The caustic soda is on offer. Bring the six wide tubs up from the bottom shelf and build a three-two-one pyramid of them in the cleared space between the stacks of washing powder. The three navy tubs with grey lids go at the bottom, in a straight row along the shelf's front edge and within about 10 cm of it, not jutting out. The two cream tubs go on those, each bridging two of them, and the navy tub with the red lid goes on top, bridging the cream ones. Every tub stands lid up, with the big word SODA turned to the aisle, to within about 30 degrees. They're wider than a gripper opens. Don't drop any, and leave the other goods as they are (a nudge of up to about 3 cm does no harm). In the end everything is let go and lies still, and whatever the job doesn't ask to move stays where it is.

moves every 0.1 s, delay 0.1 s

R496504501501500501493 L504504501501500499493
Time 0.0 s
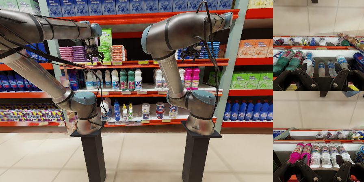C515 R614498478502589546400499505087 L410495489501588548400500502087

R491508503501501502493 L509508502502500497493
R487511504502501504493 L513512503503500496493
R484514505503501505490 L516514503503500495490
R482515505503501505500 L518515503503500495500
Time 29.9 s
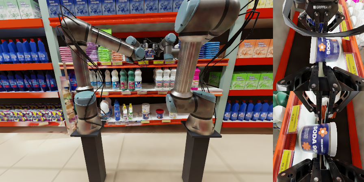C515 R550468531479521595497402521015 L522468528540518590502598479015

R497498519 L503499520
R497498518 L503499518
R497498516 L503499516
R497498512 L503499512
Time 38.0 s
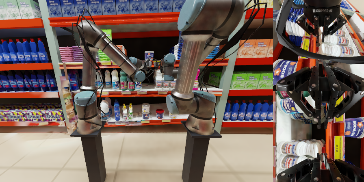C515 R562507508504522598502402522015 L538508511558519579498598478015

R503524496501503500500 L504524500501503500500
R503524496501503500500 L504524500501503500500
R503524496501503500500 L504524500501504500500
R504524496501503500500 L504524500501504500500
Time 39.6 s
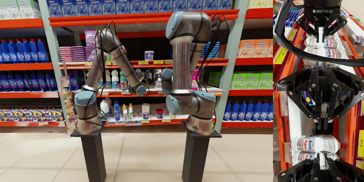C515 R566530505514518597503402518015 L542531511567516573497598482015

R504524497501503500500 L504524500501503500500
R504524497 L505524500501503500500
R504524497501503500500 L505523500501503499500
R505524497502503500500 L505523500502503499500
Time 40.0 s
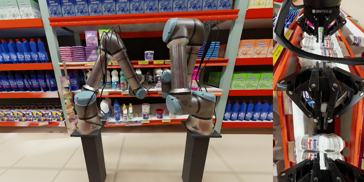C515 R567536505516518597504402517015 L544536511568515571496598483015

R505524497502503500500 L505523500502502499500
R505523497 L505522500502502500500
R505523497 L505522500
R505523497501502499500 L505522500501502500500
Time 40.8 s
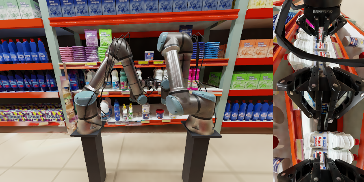C515 R569547504520516597504401515015 L546548510571514569496599485015

R507523498 L506523500501502500500
R507522498501503500500 L506522500
R507522498 L506522500501502500500
R507522498 L507522500
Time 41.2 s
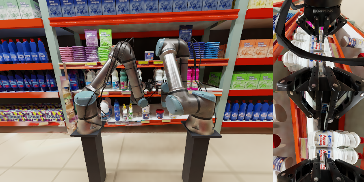C515 R571553503521515597504401515015 L548553510572513568496599485015

R507522498 L507522500
R508523499 L508522500
R508523499 L508523500501501499500
R508523499501501500500 L509523500
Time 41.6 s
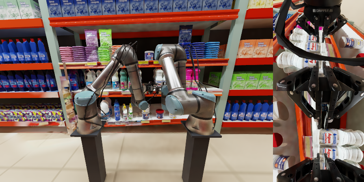C515 R573559503523515596504401514015 L550559511573513568496599486015

R508523499 L508523500
R508521499 L508522500501502500500
R508521499 L508521499
R509521499 L509521499
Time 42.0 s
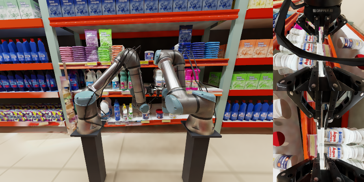C515 R575564503523514596504401514015 L552564511573512567496599486015

R510521499 L509521499
R510522499 L510522499
R510522499 L510522499
R510522499 L510522499
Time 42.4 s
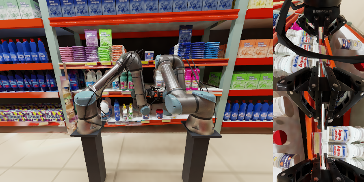C515 R577569503523514596504401514015 L554570510574512566496599487015

R510522499 L510522500
R510521499 L510521500
R510521499 L510521499
R511520499 L511520499
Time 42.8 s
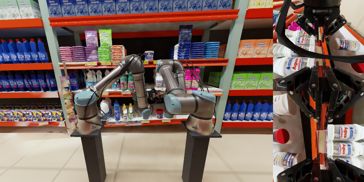C515 R579575503523514596504401514015 L556575510574512566496599487015

R511520499 L511521499
R512521499 L512521499
R512521499 L512521499
R512521499 L512521499
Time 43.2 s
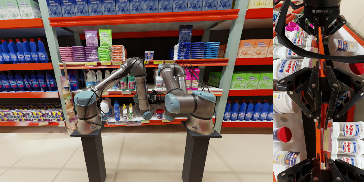C515 R582580502523514596504401514015 L559580510574512566496599487015

R512521498 L512521499
R511520498 L511520499
R512520498 L512520500
R512519499 L512519500
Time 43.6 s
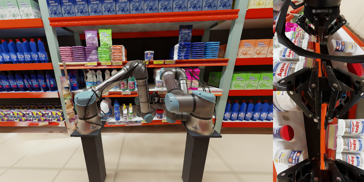C515 R585585502523514596504401514015 L562585510574512566496599487015

R513520499 L513520501
R514520499500501500500 L513520501499500500500
R514520499 L513520501
R513519499499502500500 L513520501
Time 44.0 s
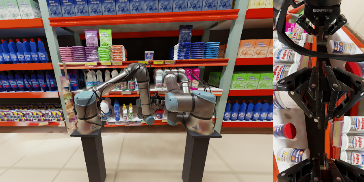C515 R588590502524514596504401514015 L565590510574512566496599487015

R513519500 L513519502499501501500
R514518500499502501500 L514519503
R514519501 L514519504499502501500
R515518501499502501500 L514519504
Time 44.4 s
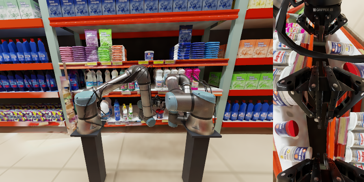C515 R591595502525515596504401514015 L568595510574513566495599486015

R515518502 L514519506498502500500
R515518503499503501500 L514519507498502500500
R516518504499503501500 L514518508498502501500
R516518504499503501500 L514518509
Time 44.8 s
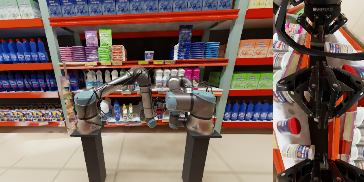C515 R595599502526516595505401515015 L571599511575514564495599485015

R516518504499503501500 L514518509499503501500
R515517504 L513517509
R516517505499502501500 L513517510499503501500
R516517505 L513517511499503501500
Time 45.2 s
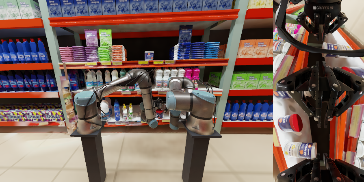C515 R599604503529517594506401516015 L575604513576515563494598484015

R516517506499502501500 L513517512499503501500
R517517506 L513517512499503501500
R517517506499503501500 L513517512
R517517506 L513517512499503501500
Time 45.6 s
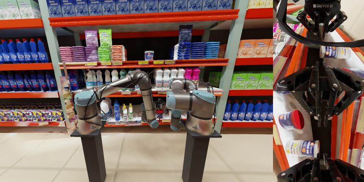C515 R602608505530518594507402516015 L578608516578516561493598483015

R517517506 L513517513
R516516506499502501500 L513517512499503501500
R516516506 L513516512500503500500
R516516506 L513516513500503500500
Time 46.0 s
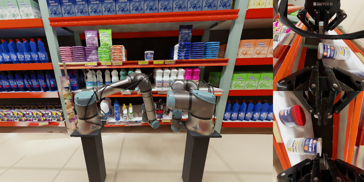C515 R606612506531519593508402517015 L581612519579517559492598482015

R516516506499502501500 L512516513500503500500
R516516505 L512516513500503501500
R516515505 L511516512500503501500
R515514505 L511515511
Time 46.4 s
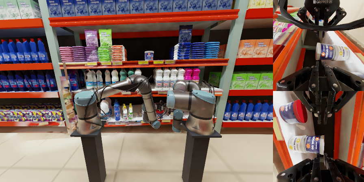C515 R610616508533520592509402518015 L584616522580517557491598483015

R513513504 L510513511499503501500
R512512504500501500500 L509512510
R511511504 L508510509
R510510503 L507509508
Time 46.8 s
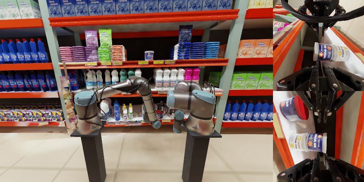C515 R614619509533520592510402518015 L587619524581518555490598482015

R508508503 L506508507500502500500
R507507502500501501500 L505507506
R507506502 L504507506
R506506502 L504506505
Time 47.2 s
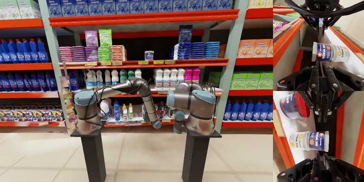C515 R616621509534520592510402518015 L588621526582519554490598482015

R506506502 L504506505
R505505502 L504505505
R505505502 L503505504500501500500
R504504502 L503504504
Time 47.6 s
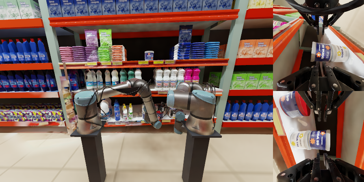C515 R617622510534520592511402518015 L590623527583519553490598482015

R504504501 L502504504
R504503501 L502503503
R503503501 L502503503
R503503501 L502503503
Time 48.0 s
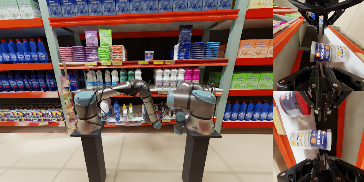C515 R618623510534520592511402518015 L590624528583519553489598482015

R503503501 L502503503500501500500
R503503501 L502503503
R503503501 L502503503
R503502501 L502503503
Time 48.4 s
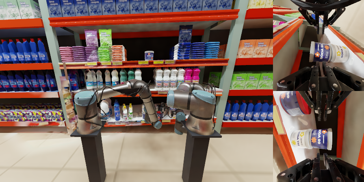C515 R619624510534520592511402518015 L591624528583519552489598482015

R503502501 L502503503
R503502501500501500500 L502503503
R503503501 L502503503500501501500
R502502501 L501502502
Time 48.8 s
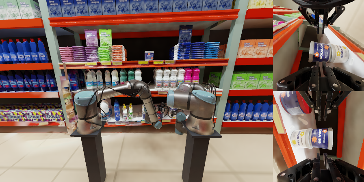C515 R619625511534520592511402518015 L591625529583519552489598482015

R501502501 L500501502
R500501500
hold
hold
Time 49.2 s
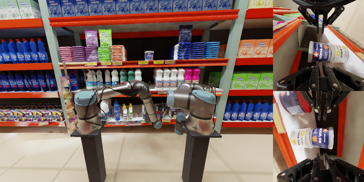C515 R620625511535520591511402518015 L592626529584519551488598482015

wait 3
R503499506 L504499505
R506499511 L507499510
R509500516 L510499514
R511499520 L512501517
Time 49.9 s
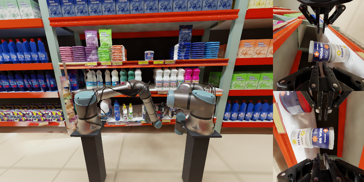C515 R620626511535521591511402518015 L592625530584519551489598482015

R511499522 L512503519
R511499522 L512503519
R511499521 L511503519
R510499519 L510503517
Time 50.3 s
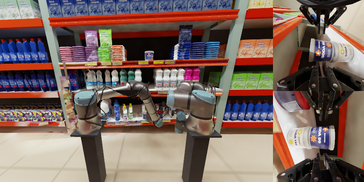C515 R623626516535521591511402518015 L595625535584519551489598482015

R510499518 L509503515
R509499516 L509503514
R509498515 L508503513
R507498512 L506503509
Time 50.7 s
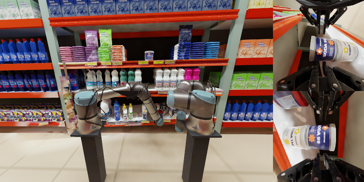C515 R625626520535521591511402518015 L598625539584519551489598482015

R506498511 L506503508
R506498510 L505503508
R506499510 L505503508
R506499509 L505503507
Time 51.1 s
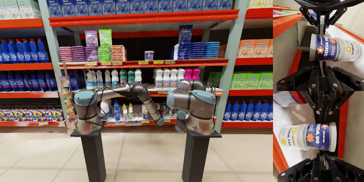C515 R626626523535521591511402518015 L599625541584519551489598482015

R505499509 L505503507
R505498508 L504503506
R504498508 L504503506
R502498507 L504503503
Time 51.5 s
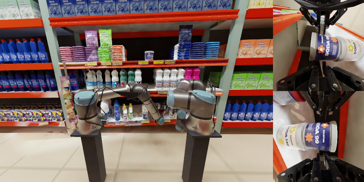C515 R627626525535521591511402518015 L601625543584519551489598482015

R500498506 L504503501
R499498505 L504502499
R498498504 L503502498
R498498503 L503502498
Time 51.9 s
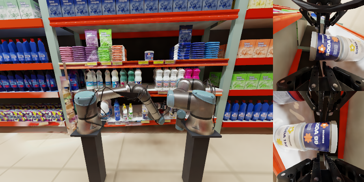C515 R627626526535521591511402518015 L601625544584519551489598482015

R498497503 L503502497
R498497503 L503502497
R498497503 L503502497
R498498503 L503502497
